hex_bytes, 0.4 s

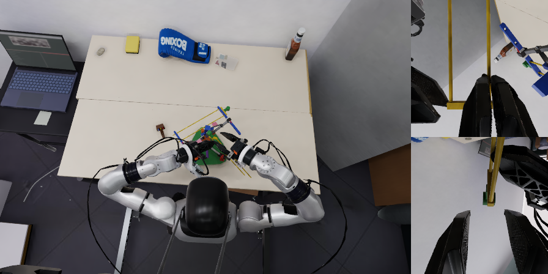R 56 716 248, -74 31 60, -62 4 -78, 32. L 32 769 250, 83 32 47, -52 76 39, 3. Camera 1079, 1 94 33, 100 -1 0

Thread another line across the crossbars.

8008008008008008009A08077F28118157F8836FFF
